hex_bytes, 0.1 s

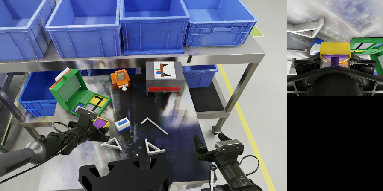R 237 620 335, -21 24 95, -98 -12 -18, 85. L -180 661 405, 27 69 67, -92 -3 40, 56. Camera 739, 0 76 66, 100 0 0

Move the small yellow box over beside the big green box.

80080080080080080000081680188F7FF7F67E0D22
